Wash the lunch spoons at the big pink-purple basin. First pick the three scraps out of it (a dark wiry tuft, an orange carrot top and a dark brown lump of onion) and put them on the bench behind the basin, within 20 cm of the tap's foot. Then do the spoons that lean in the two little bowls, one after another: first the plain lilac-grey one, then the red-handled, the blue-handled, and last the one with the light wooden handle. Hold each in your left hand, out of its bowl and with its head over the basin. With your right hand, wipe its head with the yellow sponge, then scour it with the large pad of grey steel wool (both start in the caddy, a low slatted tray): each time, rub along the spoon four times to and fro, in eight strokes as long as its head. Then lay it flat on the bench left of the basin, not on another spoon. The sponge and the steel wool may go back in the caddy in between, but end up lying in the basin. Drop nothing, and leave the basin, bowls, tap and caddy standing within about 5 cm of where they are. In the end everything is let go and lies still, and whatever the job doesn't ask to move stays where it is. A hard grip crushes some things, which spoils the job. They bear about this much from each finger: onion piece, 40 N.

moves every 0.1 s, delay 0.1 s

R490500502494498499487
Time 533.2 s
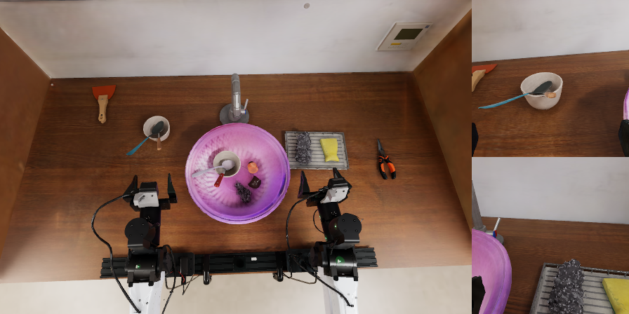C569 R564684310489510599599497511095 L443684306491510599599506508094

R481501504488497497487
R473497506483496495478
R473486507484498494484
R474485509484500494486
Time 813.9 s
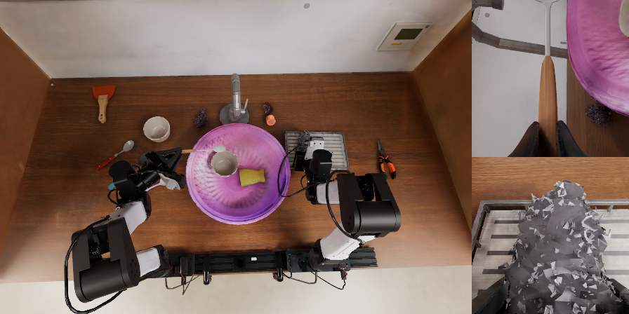C569 R568726343501559581600499499059 L461689327570513570509596473012

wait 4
R499483499500499500490
R497466497500497500490
R491446493502489500490
R485433493505482500490
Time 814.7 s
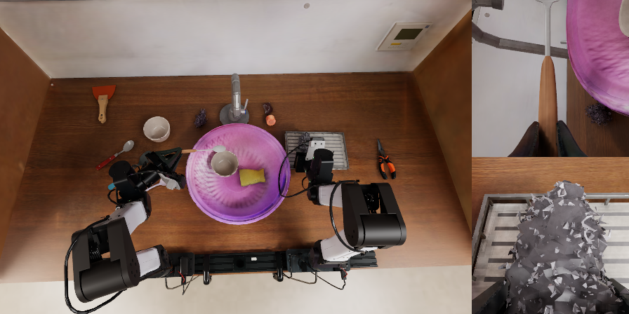C569 R568721339500563578600500500059 L461689327570513570509596473012

R478428492506475499490
R477427492507472499490
R475427490507470499490
R474427488507469499490
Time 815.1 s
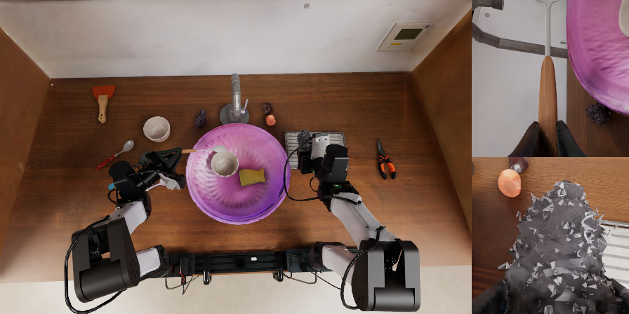C569 R563702333483564575598501522059 L461689327570513570509596473012

R472428488507469499490
R470429488508469500490
R466437489508469500490
R462443490508469500490
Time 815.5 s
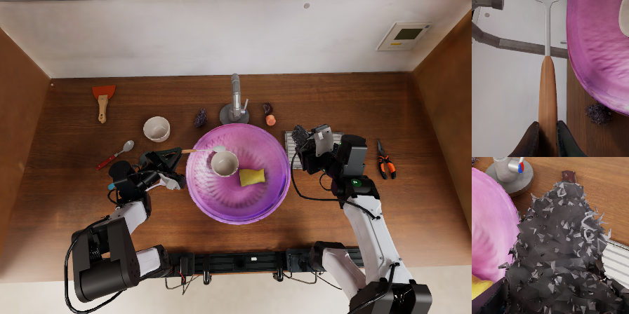C569 R555683328463564567588501547059 L461689327570513570509596473012

R458454491507469500490
R453462493506470500490
R463476495504476501490
R462485497503478501490
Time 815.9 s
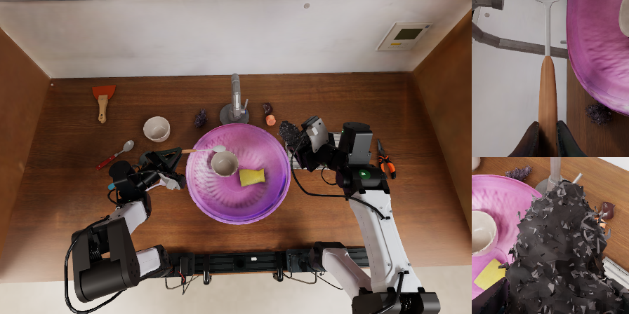C569 R544672326447563557573499568059 L461689327570513570509596473012

R459488498502479501490
R459489498501480501490
R459492499501481501490
R457494501502481501490
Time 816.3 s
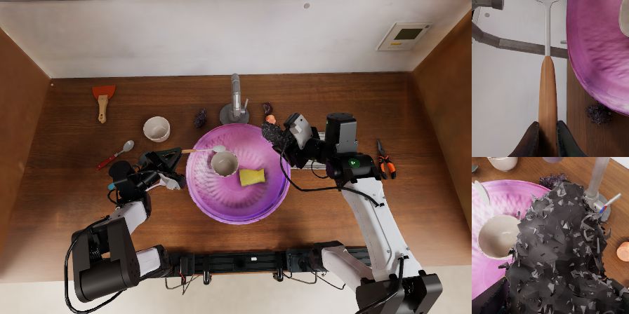C569 R533671326438563547559499580059 L461689327570513570509596473012

R455496501501480501490
R455496502501480501490
R454495502502480502490
R455496501502480502490
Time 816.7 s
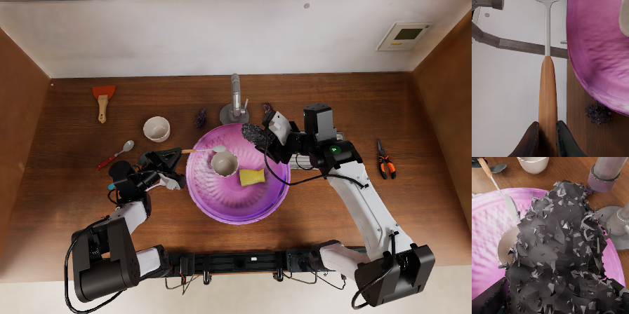C569 R519673328431564534544499590059 L461689327570513570509596473012

R454497501501480502490
R454496502501480502490
R455497500501480502490
R459501499501481502490
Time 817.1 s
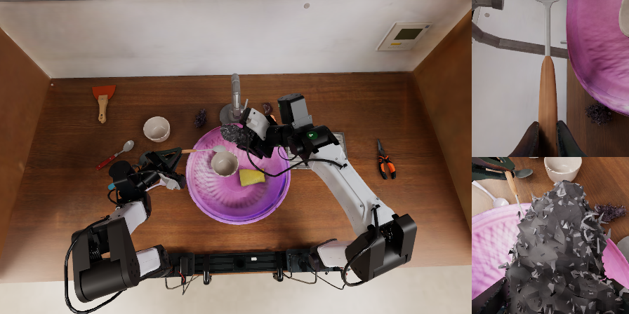C569 R505674329427565521527499596059 L461689327570513570509596473012

R465504499501483503490
R470506498501485503490
R480503498500489503490
R487503498501492503490
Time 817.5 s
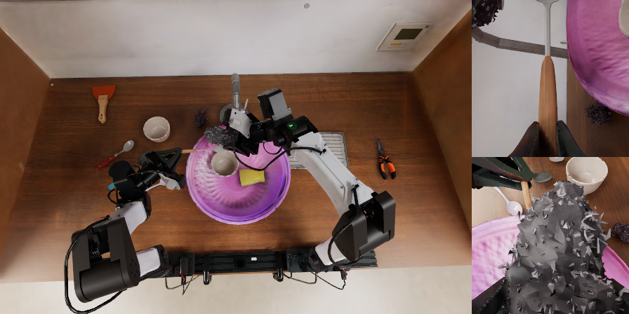C569 R496678330425565511515500599059 L461689327570513570509596473012

R492504498501494503490
R493506498501495503490
R494510496499495502490
R496515494498496502490
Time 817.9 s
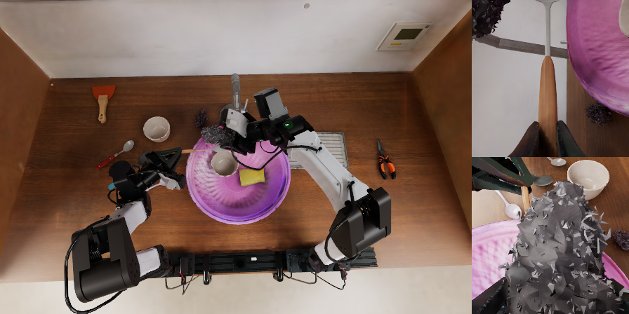C569 R495677331424564513514497599059 L461689327570513570509596473012

R496518494497496501490
R497518493496496501490
R497516494497496501490
R497514494497496501490
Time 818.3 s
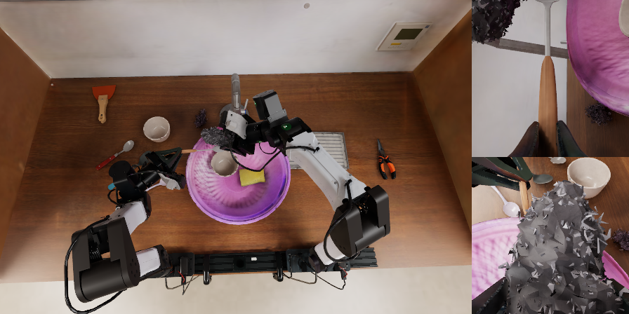C569 R494681331424564513513497599059 L461689327570513570509596473012

R497511493497496501490
R497509494497496501490
R497508494497496501490
R497508494497496501490
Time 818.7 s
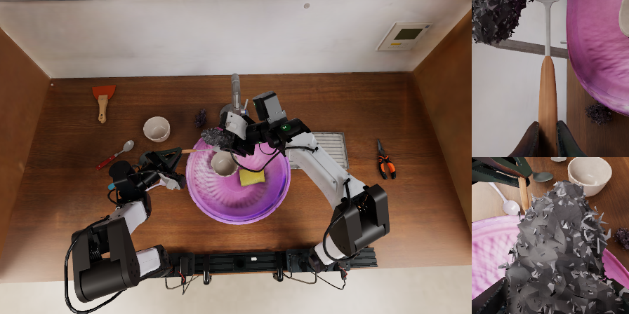C569 R494682331424564512513497599059 L461689327570513570509596473012

R497507494497496501490
R498506494498497501490
R499504495
R499503497
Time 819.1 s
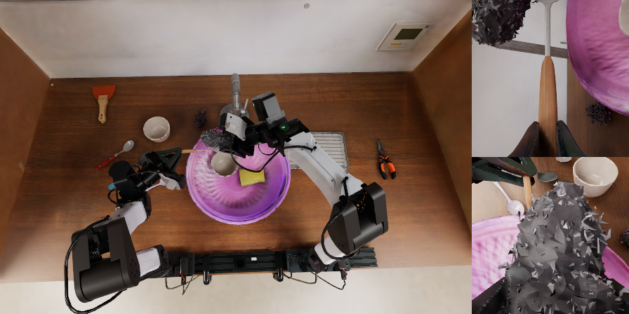C569 R494683330423563509511499599059 L461689327570513570508596474012

hold
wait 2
R507502500
R515503500500500498490
R517503500
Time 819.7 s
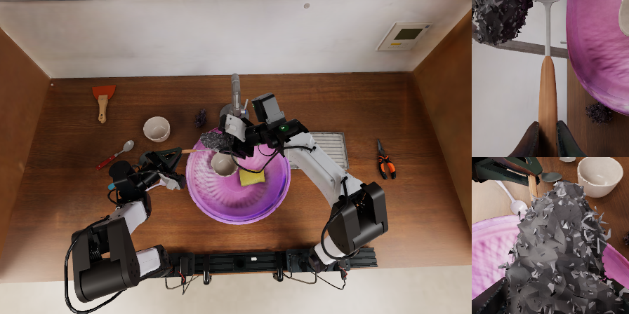C569 R494684329423563507509499600059 L461689327570513570508596474012

R517501501
R507501502
R498502502500502498490
R488503502499503497490
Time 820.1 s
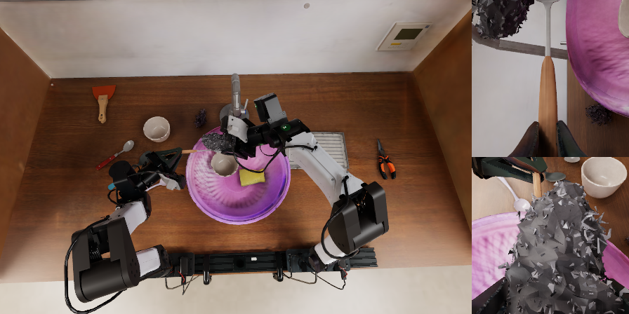C569 R495683329422562506507499600059 L461689327571513570508596474012

R479504504499504497490
R473505504499504497490
R471504503498503498490
R474504500497502499490 L504499499
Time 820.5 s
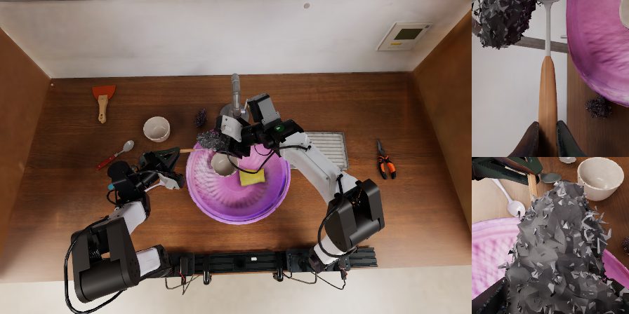C569 R490685331424564510509495599059 L458689328567514573509596474012

R477504496496501500490 L508499497500504498490
R494504495495501499490 L509498496500505498490
R511502501496503498490 L508498496500504498490
R524499504497504498490 L506499497500503498490
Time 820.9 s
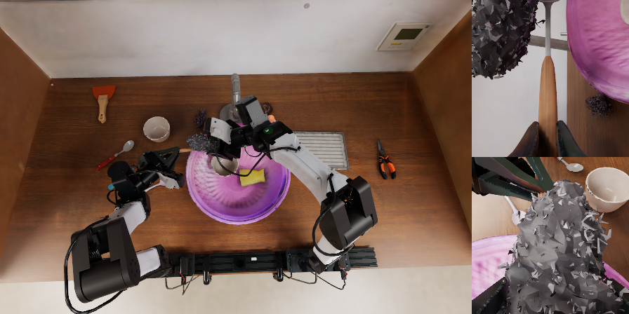C569 R484685328422563506505497600059 L459689327568514572508596474012

R534498505498504498490 L504499498
R540498506500505497490 L502500498
R543500508501505496490 L499501499
R536504509502506495490 L496501501
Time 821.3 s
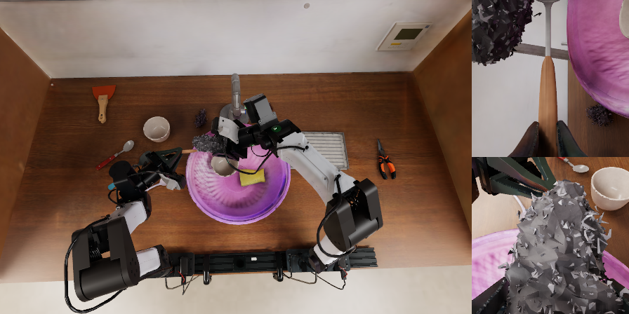C569 R491683327421561503505501600059 L461689327571512569509596474012

R527506507502505496490 L497501501
R511505504502504496490 L498501501
R500502504501504496490 L497501502
R489502505501504496490 L496501503
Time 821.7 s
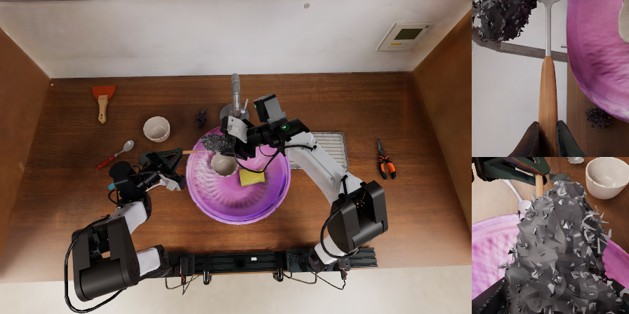C569 R494684328421561504506501600059 L462689326571512569509596473012

R480503506501505496490 L497501503
R474504506500505496490 L497501502
R470505504499504497490
R474505500497502499490 L503499499
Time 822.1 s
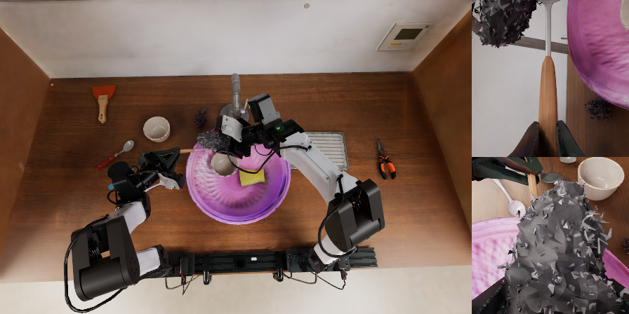C569 R490685331424564510509495599059 L458689328567513573510596473012

R477505496496501499490 L508498497501504500490
R491504492494500499490 L510497496501506500490
R508503497495502499490 L510497496501506500490
R524501502496503498490 L507497497501504500490
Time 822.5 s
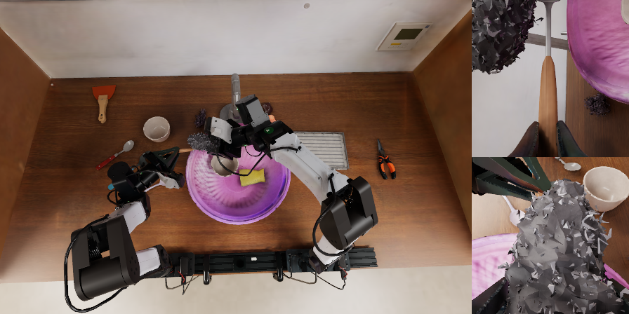C569 R484685328423563506506497600059 L459690327568513572510596473012

R534499504498504498490 L504498498501503501490
R539499506500504498490 L502498499
R541499507502505497490 L499497501
R534500507502505496490 L497496502
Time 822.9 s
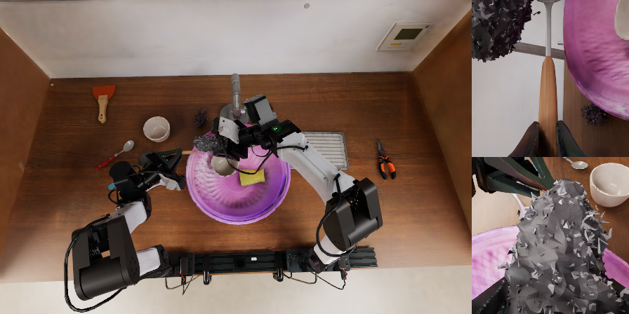C569 R491684328421562504506501600059 L461690326571513569509596472012

R526501505502504496490 L497496502
R510500504502503497490 L497496503
R499498504502503497490 L497497503
R489499504501504497490 L497498503
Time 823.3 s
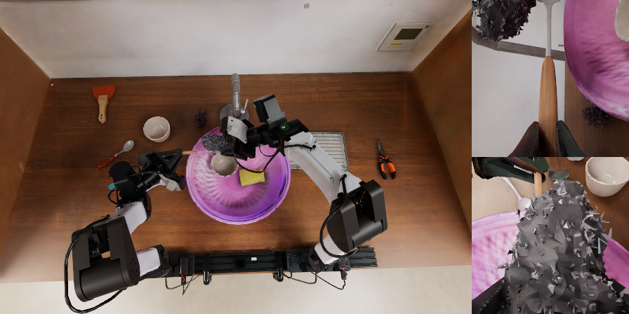C569 R494685328422562504506501600059 L461690326571513569509596473012

R480500506501505497490 L498498503
R474502506501505497490 L498499503
R470503505499504498490 L499499502
R474503501497503499490 L503499500
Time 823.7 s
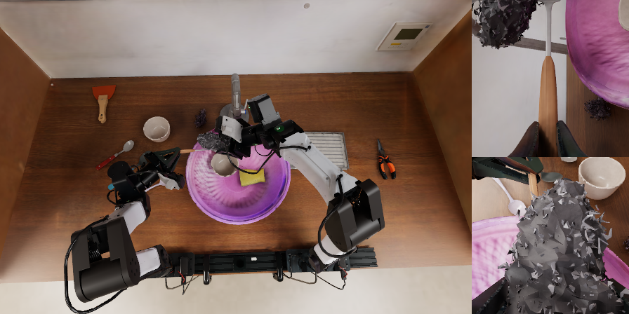C569 R490685331424564510509496599059 L459690328567514573509596473012

R477503497496501500490 L507498498501504499490
R496503498496502499490 L507497497501504498490
R512500505497504498490 L505498498500503498490
R525498507498504498490 L504499498
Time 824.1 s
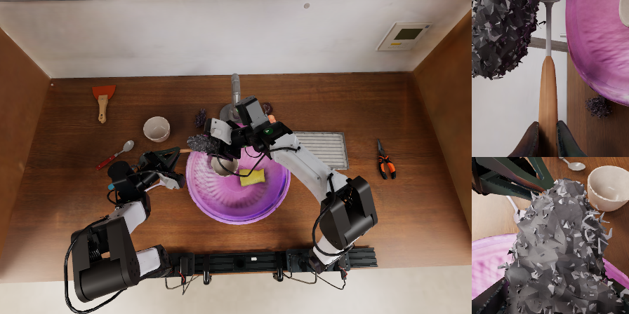C569 R484685327422562504505499600059 L460689327569513571508596474012

R534497507499504498490 L503500498
R540497508501505497490
R543500509502506496490 L498501501
R536504509502506495490 L497502502
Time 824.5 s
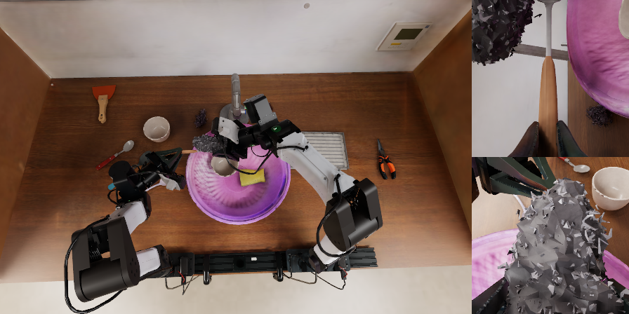C569 R492683327421561504505501600059 L461689326571512569509596474012

R528506507502505495490 L496502502
R511505505502504495490 L497502502
R500502504502504496490 L497503502
R489503505501504496490 L498503502
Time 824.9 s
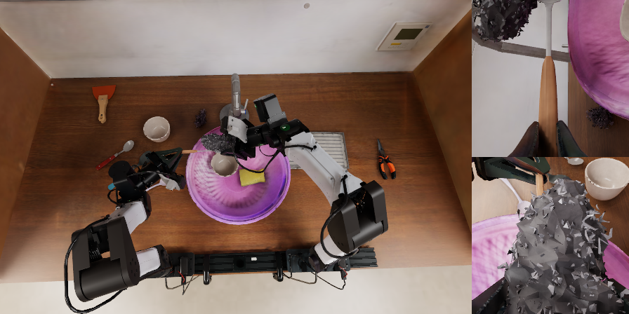C569 R494684328421561504506500600059 L462688326572512569509596474012

R480504506500505496490 L498503502
R475505506500505496490 L498502501
R470506503498504497490
R474505499497503498490 L503500498
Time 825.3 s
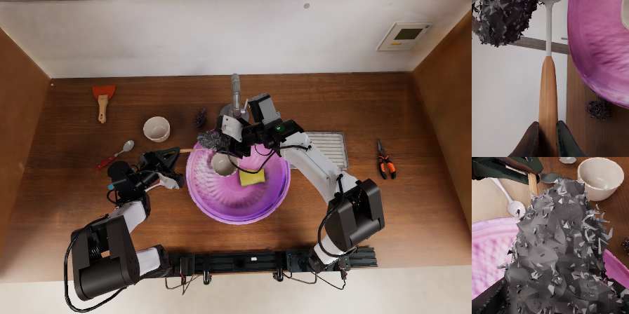C569 R490685331423563510509495599059 L458689328567513573510596473012

R476505495495501499490 L508499496501504500490
R489504492494500499490 L511498494501506500490
R506504495495501499490 L510499495501505500490
R523501502496503498490 L507499496501503500490
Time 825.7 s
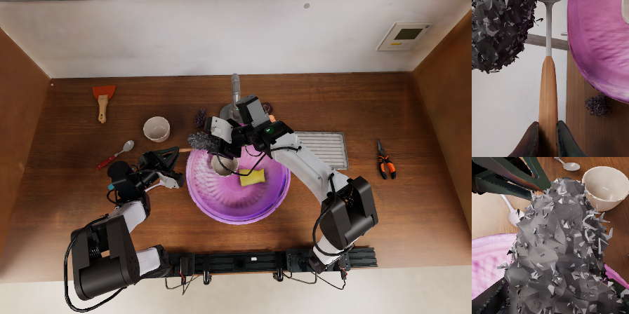C569 R484685328423563507506497600059 L459689328568513572510596473012

R533500503497503498490 L504499497
R539499505499504498490 L502499498
R542500507502505497490 L498499499
R535503507502505496490 L497500500
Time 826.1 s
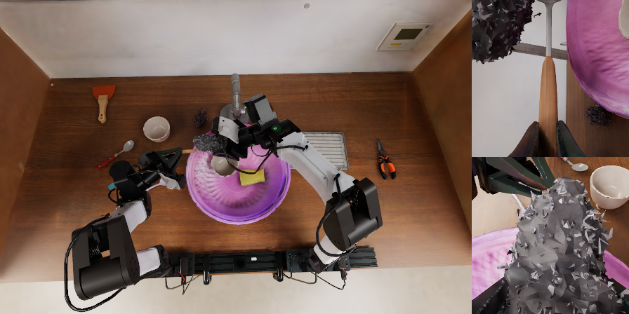C569 R491683328421561504505500600059 L461689327571513569509596473012

R527505506502504495490 L497500500
R519499503501503496490 L498500500
R518493503501503497490 L498501500
R525478504501504496490 L497501501
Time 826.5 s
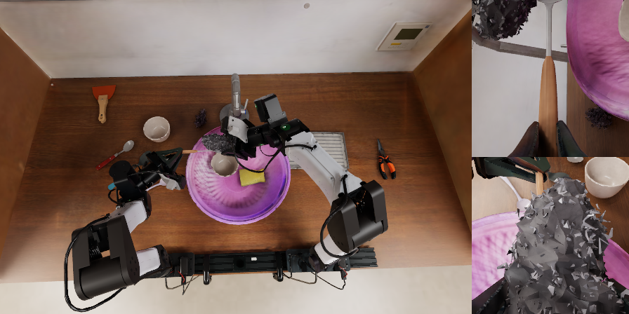C569 R495684328421562503505501600059 L462689326572512568509596474012

R531462507502505496490 L496501502
R525465510505505497490 L495501503499497501490
R514470512509503500490 L496504502
R507474509510502501490 L498506501
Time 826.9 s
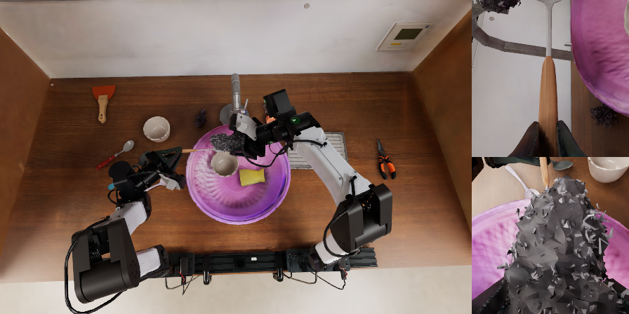C569 R502681327424565501507507600059 L461688327571512570509597475012

R506475508508502501490 L499505500
R506475508508503501490 L499505500
R506475508508503501490 L499504500
R506479507507502501490 L500503500
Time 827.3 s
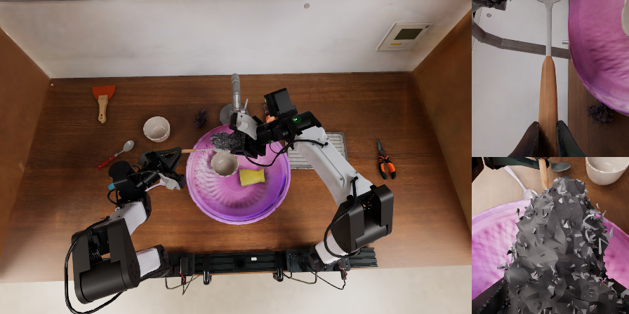C569 R502677328424565505508502600059 L461688327570513570509596474012

R504487505504502500490 L501502500
R502496502
hold
hold
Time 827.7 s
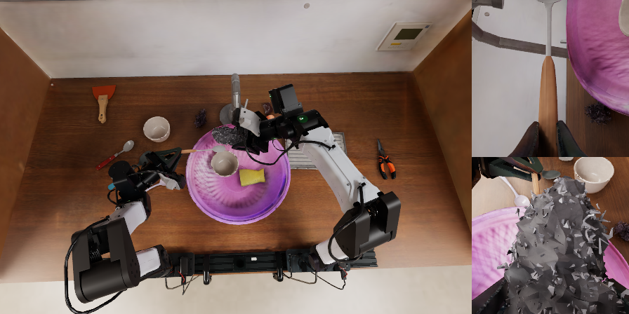C569 R503675329424565508509499600059 L461689327570513570509596473012

hold
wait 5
L487500506495498498490
L472501512490495496490
L474497511494495498490
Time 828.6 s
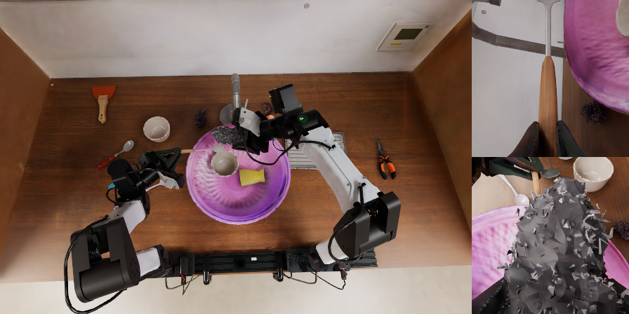C569 R503675329424565508509499600059 L457690328569517570512593466012

L473496512495495498490
L470498512491496497490
L465498515490495497490
L463495517492494498490
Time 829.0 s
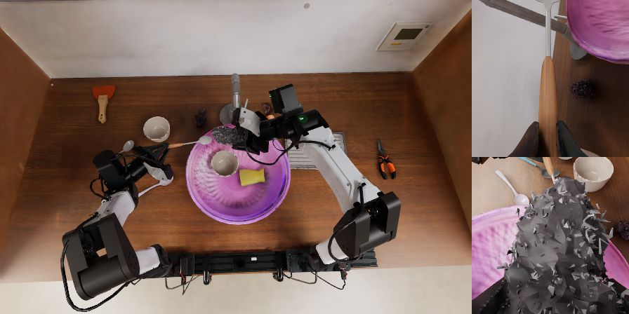C569 R503675329424565508509499600059 L447690333565523573520587455012

L463496517491494498490
L464497515491495498490
R501503491500498498490 L462497515491495498490
R503504482500495496490 L460498515490494498490
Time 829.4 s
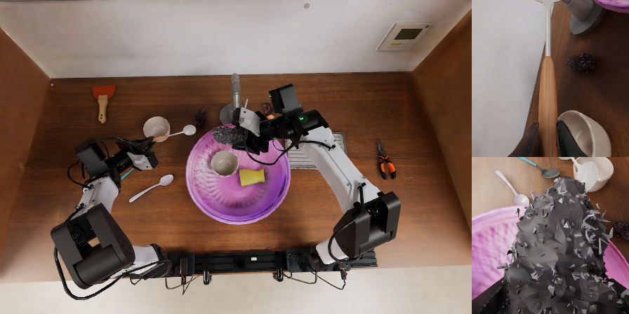C569 R503675329424565507510500600059 L435689338561531573528578443012

R504505479501495495490 L463499513491494499490
R504509475504493494490 L462502510490494499490
R505517470504491492490 L459507507488493498490
R506522473502491492490 L464507505491494500490
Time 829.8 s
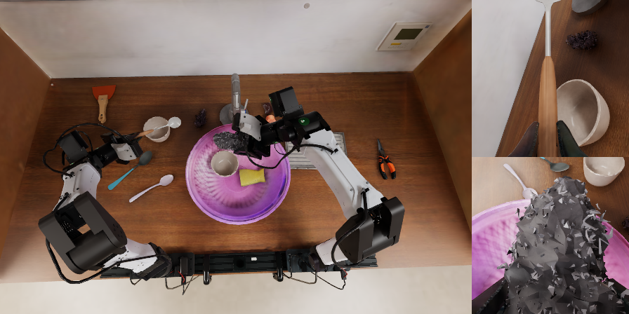C569 R505675323427569504505499600059 L423690341558539571537565434012

R506530474502491490490 L464510500490493500490
R506536472502490489490 L463512495487493499490
R506532474502491491490 L468512495489494499490
R507532474502490491490 L467515491489494500490
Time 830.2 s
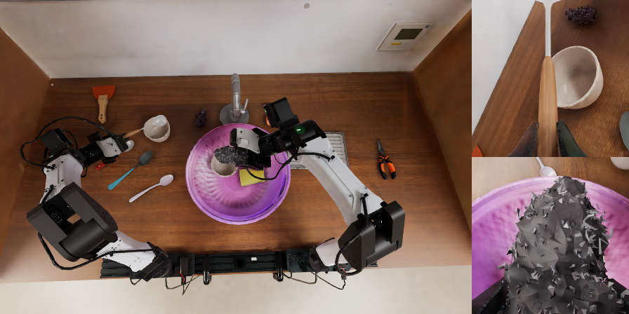C569 R506683316433575499497499600059 L411692341554547569544554428012

R508533473502490490490 L469518486487493499490
R506531474502490491490 L470517486489494500490
R507531476502491491490 L471519482489494500490
R507531478502491491490 L472521478488494499490
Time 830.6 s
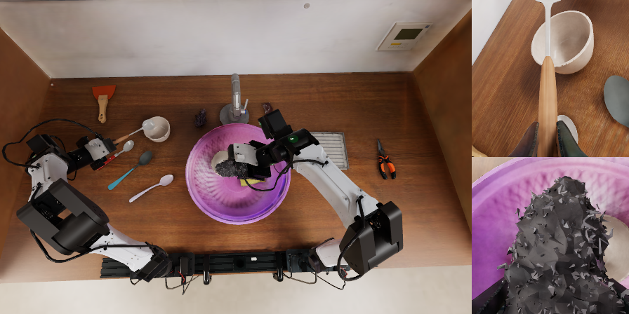C569 R507690309440580494490500599059 L403697336552555566552541425012

R507531479503491491490 L472522477488494498490
R506530481503492492490 L471524475487494498490
R506530483503492493490 L472525474487494498490
R506528484502493494490 L473524474487495499490
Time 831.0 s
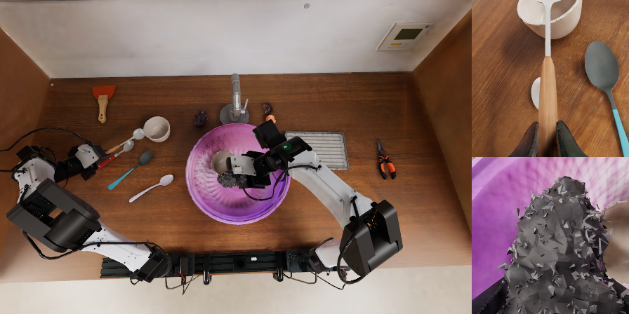C569 R509698304447584491483500599059 L394703328550562561560526424012

R505527487502494496490 L473524473486495499490
R505526489501496497490 L472524472486495498490
R505526489501497497490 L473524473486495498490
R504528490500497498490 L473526472486494498490
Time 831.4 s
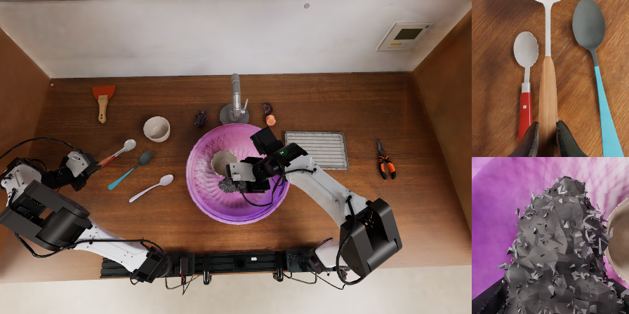C569 R509703303449585491481499598059 L385710320549568554566512426012

R504530491499497498490 L474527472485494498490
R505527491499497498490 L480522477487495498490
R505532491498497497490 L485524482490497498490
R505537490497497497490 L491526487493498499490
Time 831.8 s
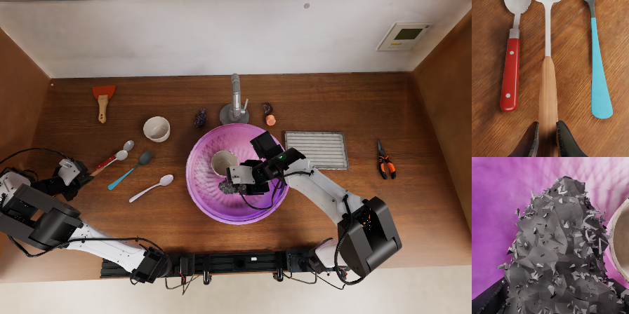C569 R509708303448585493481496598059 L378716313547574548570502428012

R505542490497497496490 L495530491495498499490
R506542489496497496490 L497532494497499499490
R506533489497497496490 L501525495497499498490
R506524488497497497490 L504517494497499497490
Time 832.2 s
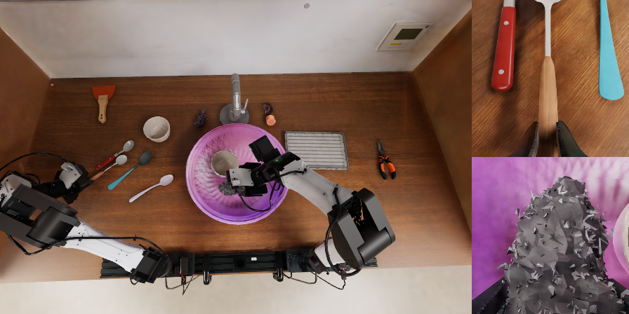C569 R509716303448585492481497598059 L376723312547575546570500429012

R506517490498497497490 L504510495498499498490
R505516490498497497490 L504508495
R505515490498497498490 L504508495498499498530
R505515490498498497490 L505508495498499498530
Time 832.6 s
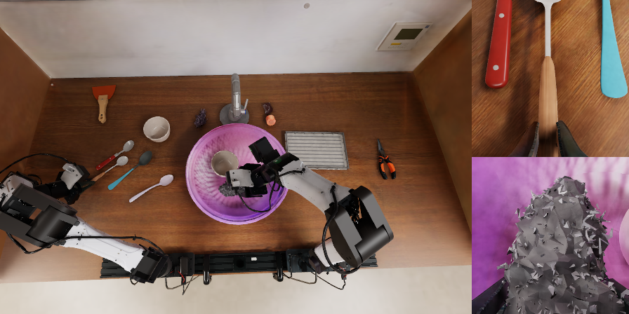C569 R509717302449585492480497598059 L376724312547575546570500429019

R504513491498498498490 L504507496498499498521
R502508495 L503506496
R501504498 L501504498
L501503498
